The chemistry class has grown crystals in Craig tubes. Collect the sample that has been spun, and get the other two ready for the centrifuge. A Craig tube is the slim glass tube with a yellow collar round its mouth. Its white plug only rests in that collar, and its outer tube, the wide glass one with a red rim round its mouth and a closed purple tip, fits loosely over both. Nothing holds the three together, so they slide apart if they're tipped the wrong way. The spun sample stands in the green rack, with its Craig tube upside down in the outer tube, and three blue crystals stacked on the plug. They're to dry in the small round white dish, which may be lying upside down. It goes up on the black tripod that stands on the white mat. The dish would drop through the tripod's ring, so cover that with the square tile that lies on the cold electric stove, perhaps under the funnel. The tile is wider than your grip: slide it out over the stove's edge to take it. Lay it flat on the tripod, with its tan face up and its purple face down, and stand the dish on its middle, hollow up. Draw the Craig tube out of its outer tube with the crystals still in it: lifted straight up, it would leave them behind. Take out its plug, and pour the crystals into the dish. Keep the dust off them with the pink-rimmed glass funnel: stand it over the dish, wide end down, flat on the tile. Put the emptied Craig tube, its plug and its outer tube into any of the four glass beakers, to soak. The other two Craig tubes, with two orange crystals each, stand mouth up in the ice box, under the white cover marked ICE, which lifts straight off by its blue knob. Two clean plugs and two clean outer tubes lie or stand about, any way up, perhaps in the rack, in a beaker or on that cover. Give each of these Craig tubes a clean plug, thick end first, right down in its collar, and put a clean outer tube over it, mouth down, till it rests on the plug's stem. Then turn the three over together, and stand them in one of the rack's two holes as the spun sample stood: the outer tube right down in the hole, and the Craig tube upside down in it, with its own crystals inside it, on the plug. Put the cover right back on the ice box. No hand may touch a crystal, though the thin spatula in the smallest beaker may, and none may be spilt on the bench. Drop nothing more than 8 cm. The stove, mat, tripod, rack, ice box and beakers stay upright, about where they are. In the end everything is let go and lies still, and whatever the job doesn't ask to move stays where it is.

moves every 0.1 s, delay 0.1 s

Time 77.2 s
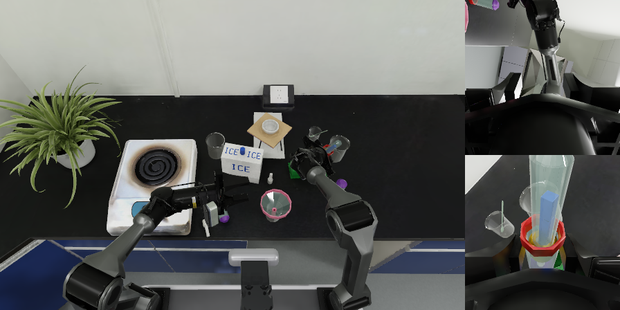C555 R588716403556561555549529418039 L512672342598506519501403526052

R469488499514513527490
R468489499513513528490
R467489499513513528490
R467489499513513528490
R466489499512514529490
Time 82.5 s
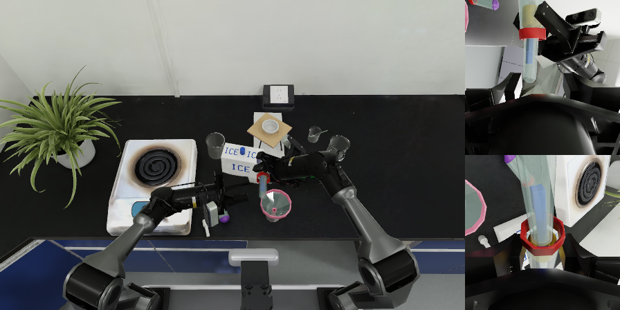C555 R522683362442574534428434523038 L512672342598506519501403526052

R492491510504503505490
R493490511504503505490
R493490510504503505490
R494490511504503505490
R494490511503503505490
R494490511503503505490
R494491510504503505490
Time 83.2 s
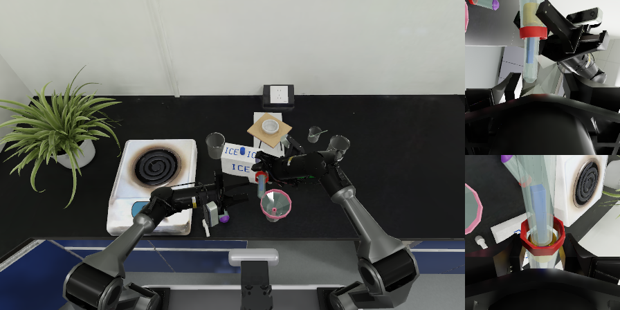C555 R522683362442574534429433522038 L512672342598506519501403526052

R495491509503503505490
R495491509503503505490
R495491509503503505490
R495491509503503505490
R495491509503503505490
R495491509503503505490
R495492508503503505490
R497494506502502503490
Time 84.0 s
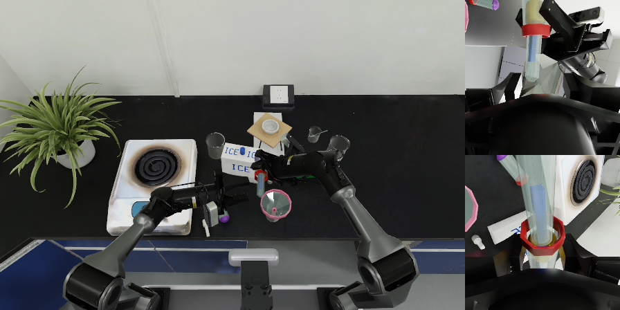C555 R521682364440571536431431522038 L512672342598506519501403526052

R498497504
R499498503
R499498502
R499498502
R499498502
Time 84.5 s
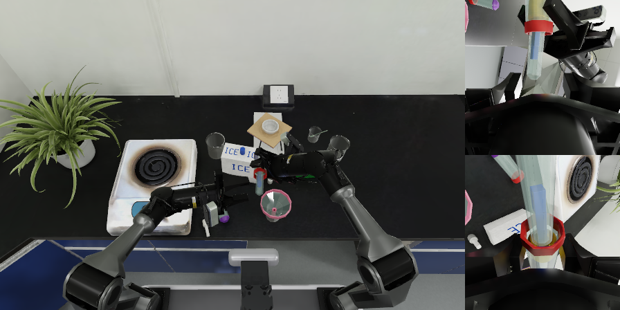C555 R520681365440571537432430522038 L512672343598506519501403526052

R499498501
R499498501
R499498501
R499498502
R499498501
R499498501
R499498501
R499498501 L509504499499500500500
R499498501 L516508498
R499498501 L518509499498500500500
R499498501 L517506499
L515503500
L514500499
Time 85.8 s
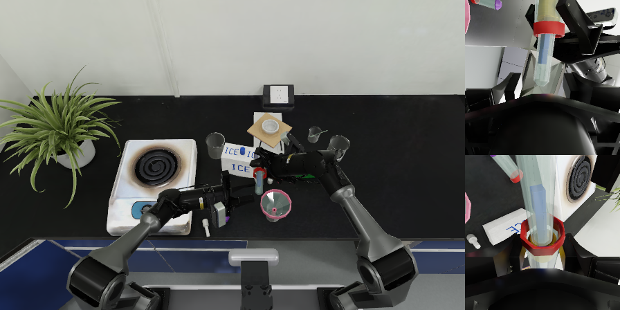C555 R520681365440571537432430522038 L517675343598507519501404529052

L513496499
L509494498
L509493498503501498500
L510492498503502498500
L511492498503502499500
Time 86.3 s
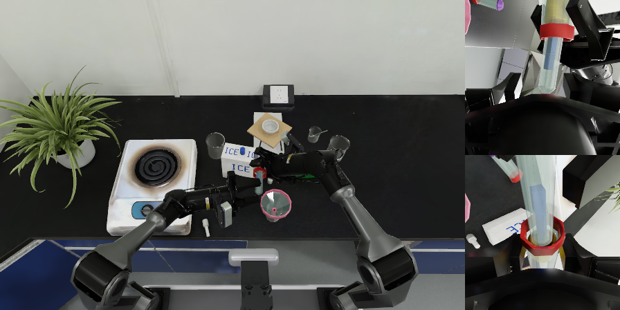C555 R520681365440570537432430522038 L521677344598507520501405530052

L510492497503502499500
L507492496503501499500
L504492496503501499500
L503492496503502499500
L502492495503502499500
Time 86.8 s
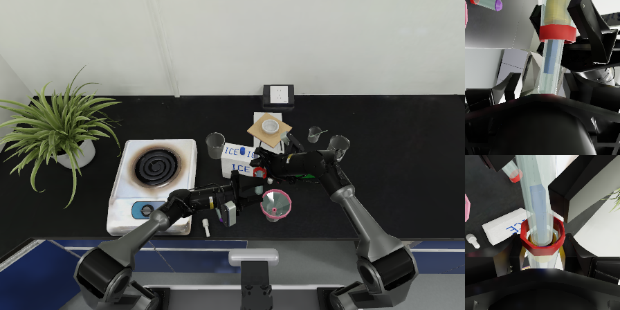C555 R520681365440570537432430522038 L523677344598507521501404530052

L502491495503502499460
L502491495503502499460
L502491495503502499462
R501498501 L502497493502503500477
R502497501 L502497493501503500478
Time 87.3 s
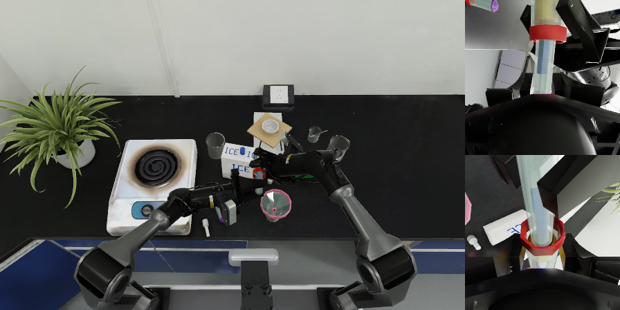C555 R520682365440571536432431522038 L523676345598506521499404528023

R501498501 L502497493501503500478
R501498501 L502497493
R501498501 L502498493
R501498501 L502498493
R501498501 L502497493
R501498501 L502497493
R501498501 L502498493
R501498501 L502498493
R501498501 L502498493
R501498501 L502498493
R501498501 L502498493
R501498501 L502498494
R501498501 L501498494
R501498500 L501498495
L501498495
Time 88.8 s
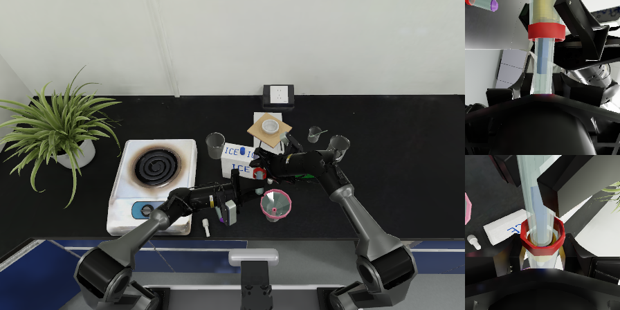C555 R520682365440571537432431523038 L523675345598506520500404527022

L501499495
L501499495
L501498495
R502496500505501501490 L502497494503502500490
R503494500508502501490 L502496493507502500490
R504492501512503501490 L502496492512503501490
R503490501514503501490 L503497492514503501490
R504490500517503501490 L503498492516503501490
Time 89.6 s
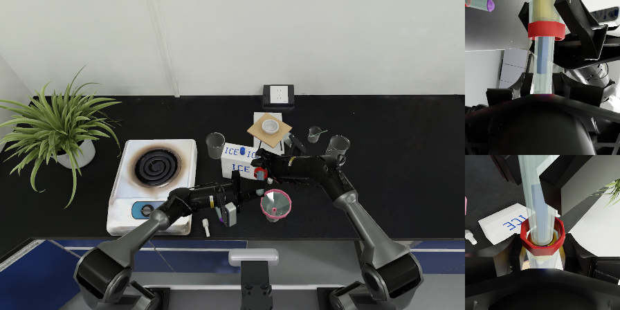C555 R521679364439566544434427519038 L524674344598505519501402519022

R505490501518503500490 L504498492517503502490
R505489501519503500490 L504498492517503502490
R505490501519503499490 L503498493517503502490
R505489501520503499490 L503498494517503502490
R505489501520503499490 L503498496518503502490
